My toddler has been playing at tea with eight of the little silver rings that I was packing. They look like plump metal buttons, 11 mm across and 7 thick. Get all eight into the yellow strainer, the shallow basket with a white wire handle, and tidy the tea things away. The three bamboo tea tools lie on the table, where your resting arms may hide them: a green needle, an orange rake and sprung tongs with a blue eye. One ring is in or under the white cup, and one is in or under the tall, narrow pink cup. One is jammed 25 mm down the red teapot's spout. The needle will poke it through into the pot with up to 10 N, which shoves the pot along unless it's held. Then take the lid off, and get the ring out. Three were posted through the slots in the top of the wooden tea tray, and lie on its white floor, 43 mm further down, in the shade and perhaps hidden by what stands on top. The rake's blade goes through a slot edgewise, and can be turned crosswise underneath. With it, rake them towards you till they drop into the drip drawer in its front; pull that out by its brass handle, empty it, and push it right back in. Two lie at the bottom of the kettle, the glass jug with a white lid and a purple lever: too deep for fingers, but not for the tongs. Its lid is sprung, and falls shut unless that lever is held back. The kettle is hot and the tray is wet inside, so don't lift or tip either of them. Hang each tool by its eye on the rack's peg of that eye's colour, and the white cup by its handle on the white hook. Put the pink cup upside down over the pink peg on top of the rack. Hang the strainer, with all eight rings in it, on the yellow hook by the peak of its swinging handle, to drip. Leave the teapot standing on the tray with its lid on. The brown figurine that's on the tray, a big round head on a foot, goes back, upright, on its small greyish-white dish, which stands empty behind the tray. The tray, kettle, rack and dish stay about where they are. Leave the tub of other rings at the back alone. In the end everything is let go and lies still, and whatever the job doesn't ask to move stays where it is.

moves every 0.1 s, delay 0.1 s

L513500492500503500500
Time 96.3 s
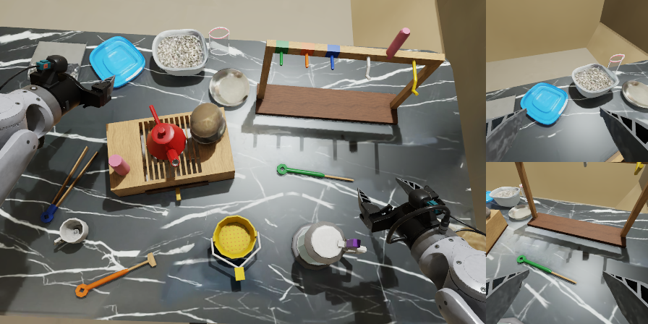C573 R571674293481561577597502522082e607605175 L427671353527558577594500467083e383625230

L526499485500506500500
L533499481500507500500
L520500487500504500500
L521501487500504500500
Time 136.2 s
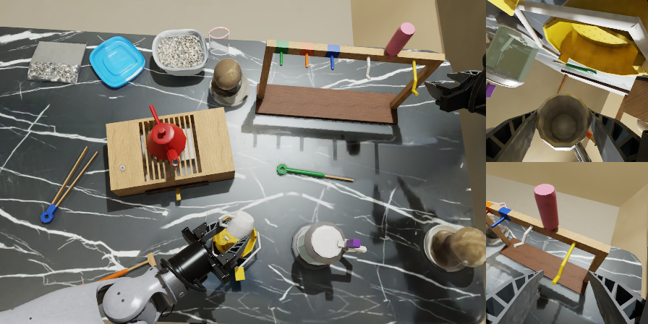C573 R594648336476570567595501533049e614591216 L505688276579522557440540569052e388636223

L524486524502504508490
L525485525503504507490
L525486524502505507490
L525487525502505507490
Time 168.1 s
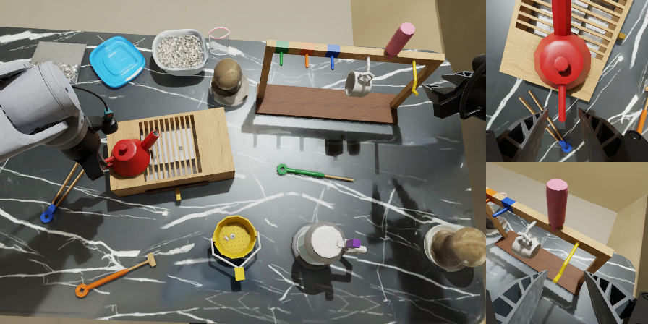C573 R593649336479571568591490539040e614591215 L429680307499600500549500413034e392575253

R492503496504491487500 L497477498504500493505e494482479
R488503495505489486500 L495481501505500495500
R488503495505489486500 L498493500503499495500
R489503495505489486500 L498501498503500493500
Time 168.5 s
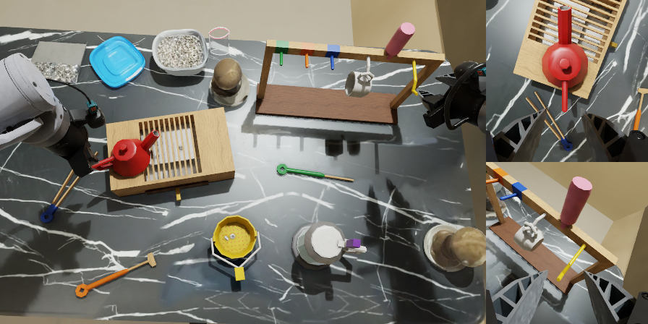C573 R590650334484571569582470549040e614592214 L429673307507600505549501413038e389571246

R488504495505489485500 L497503498505500492500
R488503495505489486500 L496505497507499488500e483512473
R488503495505489486500 L496506497509499484500e480520466
R488503494505488486500 L494507496509499484500
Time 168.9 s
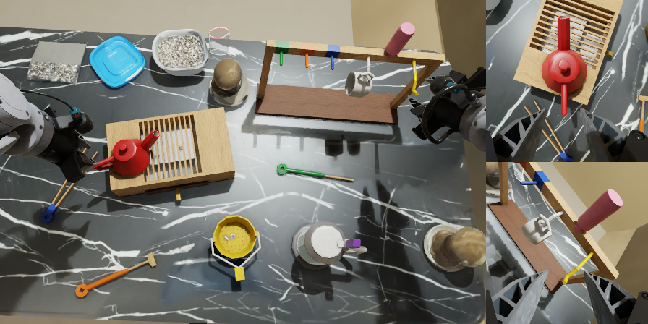C573 R586651333489569572564450558040e614593213 L428674307522597513548501412038e383575238

R487503494506488487500 L496507495509499483500
R487503493506488488500 L497507496509499483500
R487504493505487488500 L496507497509498482500
R487504492505486488500 L495506499510498483500
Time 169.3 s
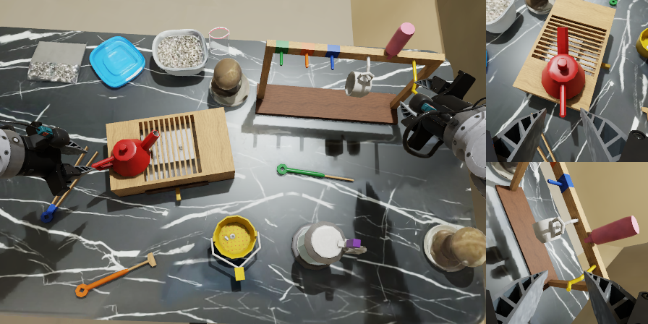C573 R582651331490566575544435562040e615594211 L426677306541588523548501412038e376587224

R487503492505486489500 L497506500510498482500
R486503491505486490500 L499504501511498480500e507536474
R486503491506485490500 L494507498510498483500e506520482
R486504490505485491500 L491511495508498484500
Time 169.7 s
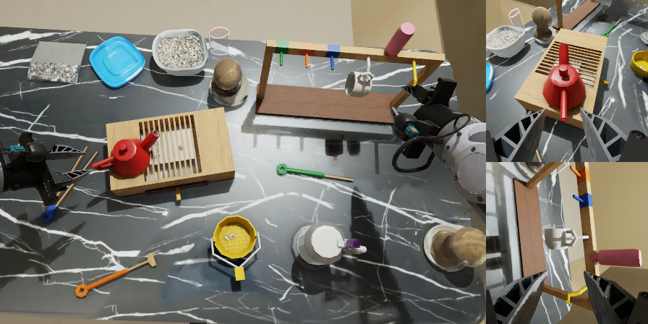C573 R576652329485562577518425563040e615596209 L426678306562570535548501412038e376612209

R486504489505485492500 L493510495508499484500
R486502490505484492500 L493510496508499484500
R486503489505484493500 L494509497509499484500
R486502490505484493500 L493509498509499484500
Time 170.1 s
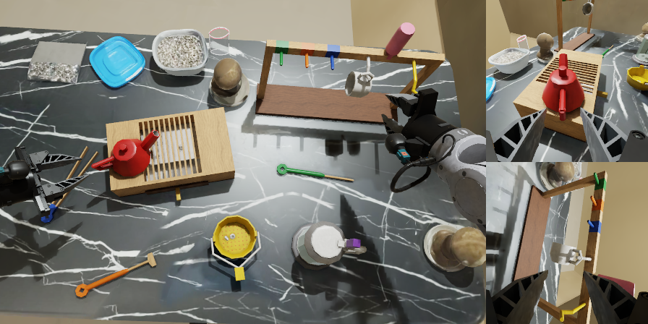C573 R569653325474558577489419557040e615599205 L423681304578546543548501412038e379622205

R486501489504484494500 L494509498509499483500
R486500489504483494500 L494508499509498483500
R487500490505483494500 L494509499509498484500
R487500491505483495500 L496506500505499491500
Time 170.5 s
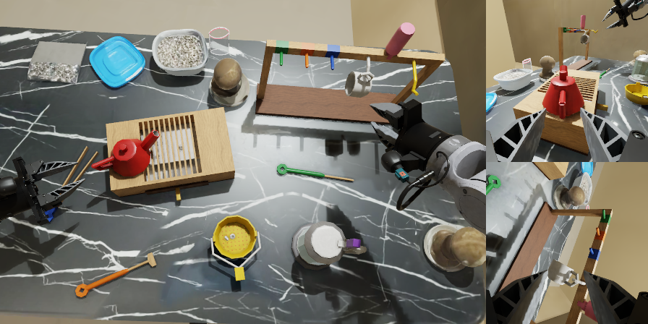C573 R563653321462556573470418548040e615600203 L421683303585523547548500412038e385633205

R487500491504483495500 L498504502501499497500
R488500491503483494500
R487500491503482494500 L500502499e495494502
R487500492503482494500 L501502498e494492502
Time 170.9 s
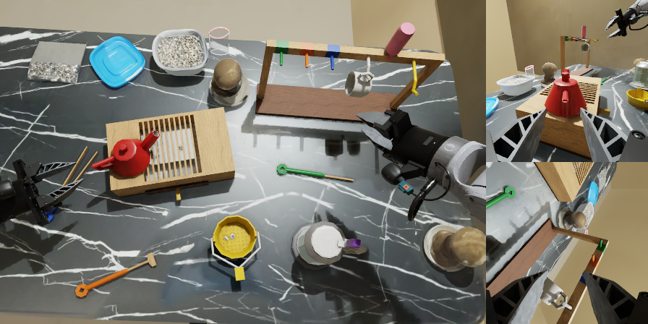C573 R557653317448556565452418533040e615600203 L420684303586514549549500413038e388638207

R487501492503483494500 L500503498
R487501492503482494500 L500502499
R487501492503482494500
R487501493502482493500
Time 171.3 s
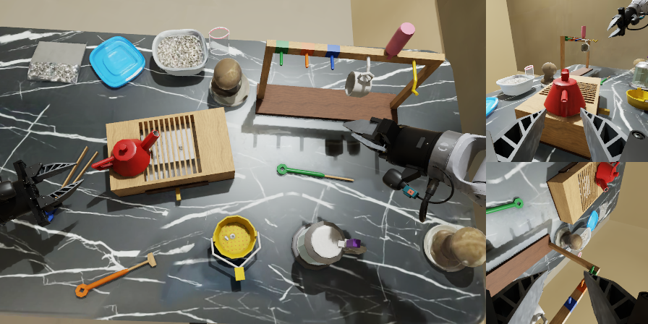C573 R551653313436559550438423512040e615596209 L420685303586514549549500413038e387636208

R487501492502482493500
R487500493502482493500
R487501492501482493500 Le496494502
R488501493501482493500 Le495493502
